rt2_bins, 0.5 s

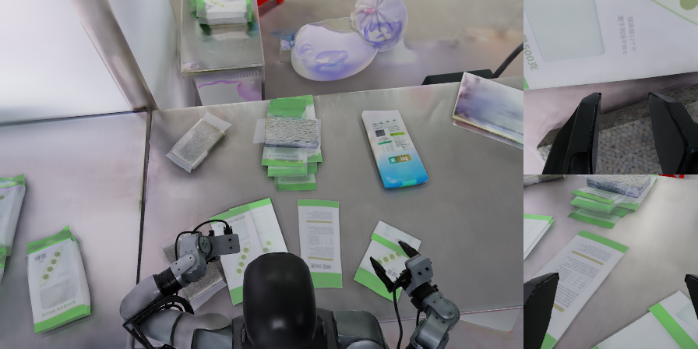R 176 -276 163, 87 40 -29, 40 -92 -5, 82. L 234 165 58, 16 -19 -97, -98 -9 -15, 29. Camera -17 29 1001, 46 0 -89, -5 -100 -2

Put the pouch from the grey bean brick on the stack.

0 128 128 128 128 128 128 0 129 130 122 133 155 149 161
